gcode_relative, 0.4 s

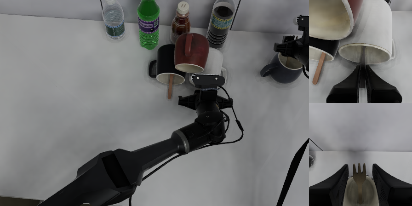R 603 -355 112, 75 4 -67, 4 -100 -1, 45. L 466 -119 24, 73 5 -68, 5 -100 -1, 8. Camera 21 -24 948, 39 4 -92, 10 -100 0

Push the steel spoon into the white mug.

T1 G91 G1 X0.0 Y0.0 Z0.0 A0.0 B0.0 C0.0 S45.7
T2 G91 G1 X0.1 Y0.0 Z-0.4 A0.0 B0.0 C0.0 S0.0
